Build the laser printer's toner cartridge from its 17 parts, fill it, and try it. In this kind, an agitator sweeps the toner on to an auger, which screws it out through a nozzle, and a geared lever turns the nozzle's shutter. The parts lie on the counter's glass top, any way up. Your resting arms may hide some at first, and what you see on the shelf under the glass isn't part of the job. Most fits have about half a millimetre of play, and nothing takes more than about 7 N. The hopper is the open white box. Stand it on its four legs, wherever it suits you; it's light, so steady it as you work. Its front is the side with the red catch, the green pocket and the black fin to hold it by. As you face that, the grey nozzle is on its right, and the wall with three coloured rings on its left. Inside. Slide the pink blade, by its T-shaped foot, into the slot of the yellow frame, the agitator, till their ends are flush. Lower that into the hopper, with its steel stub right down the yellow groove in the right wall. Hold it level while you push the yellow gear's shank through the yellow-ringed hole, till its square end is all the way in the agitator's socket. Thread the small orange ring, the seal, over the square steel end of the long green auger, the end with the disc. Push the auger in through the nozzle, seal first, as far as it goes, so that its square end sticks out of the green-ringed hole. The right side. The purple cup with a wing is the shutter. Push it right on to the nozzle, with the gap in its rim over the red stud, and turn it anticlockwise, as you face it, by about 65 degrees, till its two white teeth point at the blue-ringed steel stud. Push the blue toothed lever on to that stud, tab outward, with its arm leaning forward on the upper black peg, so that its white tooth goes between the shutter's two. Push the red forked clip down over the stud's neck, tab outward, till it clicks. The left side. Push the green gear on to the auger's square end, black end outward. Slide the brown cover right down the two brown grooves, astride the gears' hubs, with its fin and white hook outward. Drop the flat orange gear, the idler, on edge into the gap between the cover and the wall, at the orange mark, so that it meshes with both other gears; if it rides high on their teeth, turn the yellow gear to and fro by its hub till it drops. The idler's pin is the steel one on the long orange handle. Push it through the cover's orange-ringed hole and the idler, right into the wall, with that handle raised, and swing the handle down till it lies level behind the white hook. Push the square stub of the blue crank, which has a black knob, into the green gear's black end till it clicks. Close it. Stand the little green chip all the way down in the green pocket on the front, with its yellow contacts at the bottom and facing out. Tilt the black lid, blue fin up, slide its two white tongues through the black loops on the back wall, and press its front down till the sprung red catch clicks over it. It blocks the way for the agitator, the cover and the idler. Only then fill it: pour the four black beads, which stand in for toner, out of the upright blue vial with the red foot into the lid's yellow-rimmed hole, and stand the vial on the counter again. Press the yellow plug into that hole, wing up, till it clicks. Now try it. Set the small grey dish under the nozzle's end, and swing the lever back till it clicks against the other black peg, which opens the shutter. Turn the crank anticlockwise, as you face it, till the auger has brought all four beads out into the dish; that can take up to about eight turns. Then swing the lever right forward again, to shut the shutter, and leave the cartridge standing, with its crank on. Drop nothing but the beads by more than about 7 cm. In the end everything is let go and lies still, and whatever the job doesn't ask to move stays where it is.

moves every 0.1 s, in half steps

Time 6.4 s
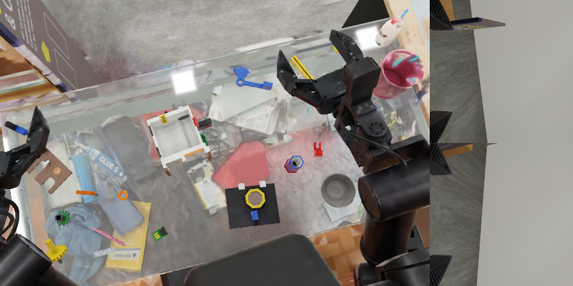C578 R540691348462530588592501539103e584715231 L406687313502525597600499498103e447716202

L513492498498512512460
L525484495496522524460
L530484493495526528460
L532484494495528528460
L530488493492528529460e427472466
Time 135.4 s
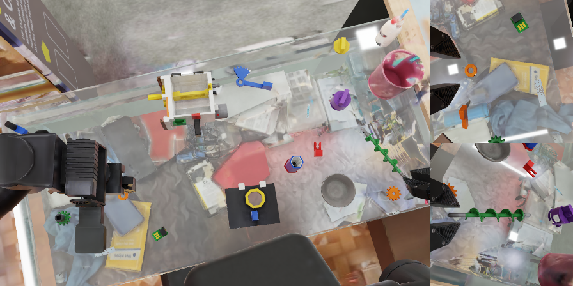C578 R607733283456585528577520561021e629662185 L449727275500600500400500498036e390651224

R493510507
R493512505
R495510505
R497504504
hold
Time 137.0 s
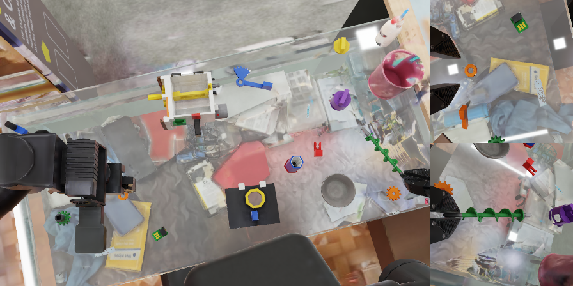C578 R606736284456585528577520561007e629663186 L449727275500600500400500498036e390651224

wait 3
L501516492
L503530486
L501528484
L500524488498500500500
L501522492
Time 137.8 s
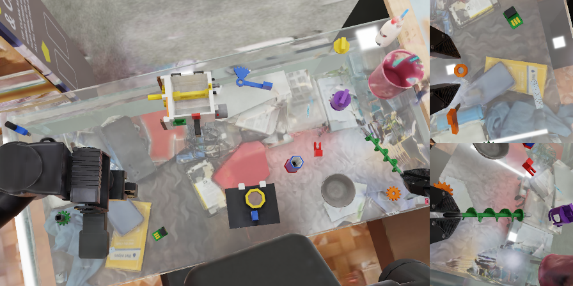C578 R605736284455585528577520561007e629663186 L449733272499600500400499498036e390653223

L501518494
L501514496
L500510498
L500510498
L500512500
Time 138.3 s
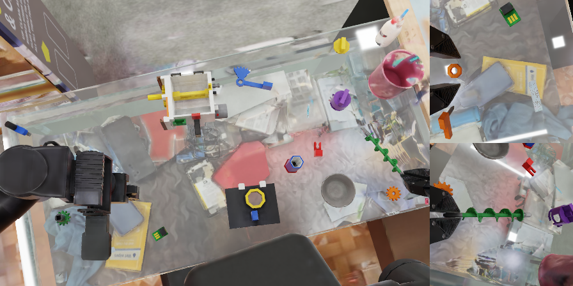C578 R605736284455585528577520561007e629663186 L449736272499600499400499499036e390654222

L500514500
L500512502
L502506502
hold
hold
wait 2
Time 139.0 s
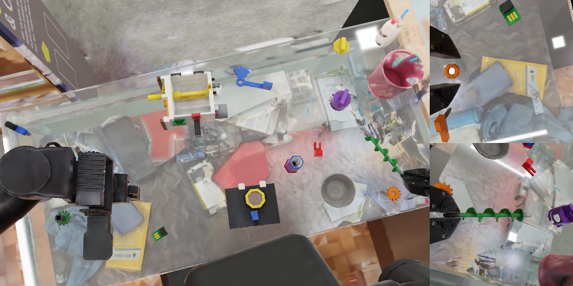C578 R605736284455585528577520561007e629663186 L449738272500600499400500498036e391654223

L500500502498500498464
L500500500500500498464
L498500502500500500474
L496500499500500502479
L496500499500500502479
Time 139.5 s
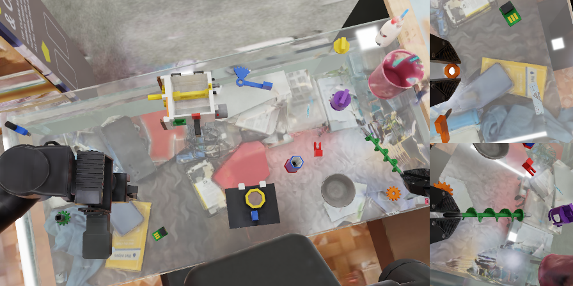C578 R605736284455585528577520561007e629663186 L449738272501600499400501498021e391654223

L498500500500500502479
hold
hold
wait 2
R500470502 L498474500
R498440502500498502495 L498446502500500498490
